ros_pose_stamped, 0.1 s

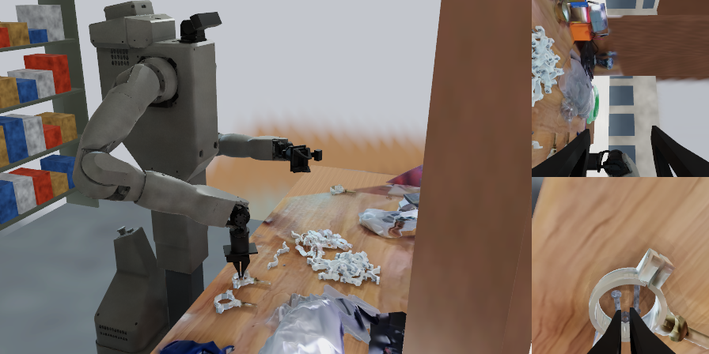R 400 -326 29, 1 1 -100, 87 50 1, 7. L 484 141 257, 68 -73 0, -1 0 100, 49. Camera 971 -1650 883, -32 88 -34, 94 34 0
right_pose: {position: {x: 0.3999, y: -0.3255, z: 0.0289}, orientation: {x: 0.501, y: 0.866, z: 0.004, w: 0.001}}
right_gripper: {position: 0.0065}
left_pose: {position: {x: 0.4838, y: 0.1409, z: 0.2570}, orientation: {x: 0.658, y: 0.258, z: 0.263, w: 0.657}}
left_gripper: {position: 0.0491}

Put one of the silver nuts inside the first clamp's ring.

right_pose: {position: {x: 0.4000, y: -0.3266, z: 0.0209}, orientation: {x: 0.499, y: 0.867, z: 0.003, w: 0.002}}
right_gripper: {position: 0.0000}
left_pose: {position: {x: 0.4838, y: 0.1412, z: 0.2570}, orientation: {x: 0.658, y: 0.258, z: 0.263, w: 0.657}}
left_gripper: {position: 0.0505}
